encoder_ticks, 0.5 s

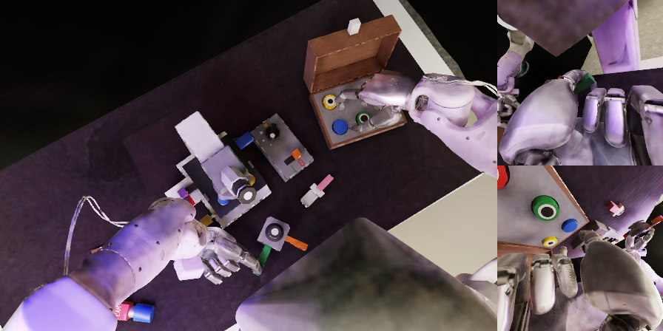R joints -18 -63 99 103 -116 16 15, 373 -321 74, 6 42 -90, -99 12 -1, 42, tips -59 -68 199, -54 -117 198, -28 -76 100, -9 -79 93, 10 -87 83. L joints 105 -15 -59 91 7 40 -18, 195 49 85, -94 -33 -5, 1 15 -99, 20, tips -47 82 195, -47 111 195, -23 75 103, -3 77 97, 16 85 87. Camera 247 38 952, 17 -11 -98, -54 -84 0
1849,1335,3175,3218,725,2234,2220,42,-59,-68,199,-54,-117,198,-28,-76,100,-9,-79,93,10,-87,83,3238,1872,1379,3089,2129,2504,1839,20,-47,82,195,-47,111,195,-23,75,103,-3,77,97,16,85,87

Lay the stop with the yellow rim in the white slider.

2141,1313,2916,3128,645,2277,2235,44,-59,-68,199,-54,-117,198,-28,-76,100,-9,-79,93,9,-87,83,3238,1872,1379,3089,2129,2504,1839,5,-47,81,195,-47,111,195,-23,75,103,-3,77,97,16,85,87
